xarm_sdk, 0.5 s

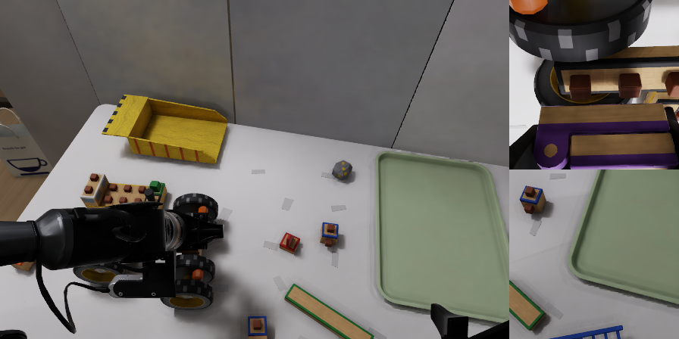R 195 -243 216, 68 22 -70, 31 -95 -1, 100. L 260 188 125, 49 11 -87, -22 97 0, 63. Camera -20 -9 693, 61 14 -78, 22 -97 0
right.set_servo_cartesian([194.8, -243.3, 215.9, -179.6, -45.4, 17.7])
right.set_gripper_position(848)
left.set_servo_cartesian([260.1, 187.9, 125.4, 179.9, 29.9, -167.1])
left.set_gripper_position(536)

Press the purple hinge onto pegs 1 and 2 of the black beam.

right.set_servo_cartesian([194.9, -243.3, 216.1, -179.6, -45.5, 17.7])
right.set_gripper_position(850)
left.set_servo_cartesian([262.4, 191.1, 111.3, 179.7, 29.4, -167.2])
left.set_gripper_position(187)
